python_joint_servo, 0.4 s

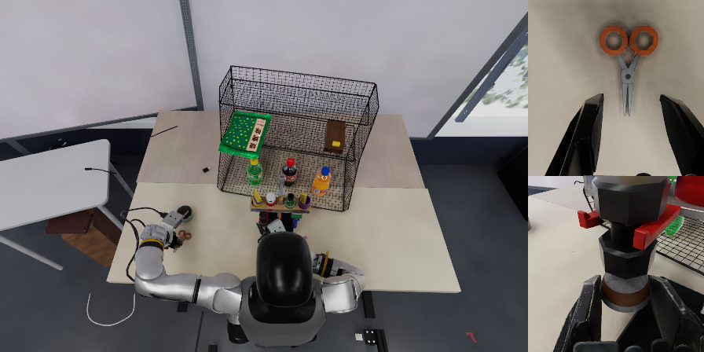R joints -29 -31 62 -19 40 10 -34, 291 49 61, 79 57 -24, 58 -81 -1, 34. L joints -51 101 -70 9 -64 38 -41, 225 358 46, 24 -11 -96, -41 -91 0, 42. Camera -150 38 1027, 55 1 -83, 0 -100 -1
right.servo_j([-0.513, -0.545, 1.086, -0.326, 0.695, 0.180, -0.594])
right.gripper.move(0.034)
left.servo_j([-0.887, 1.761, -1.229, 0.163, -1.118, 0.663, -0.720])
left.gripper.move(0.042)

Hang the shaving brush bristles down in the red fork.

right.servo_j([-0.521, -0.551, 1.080, -0.324, 0.695, 0.192, -0.598])
right.gripper.move(0.000)
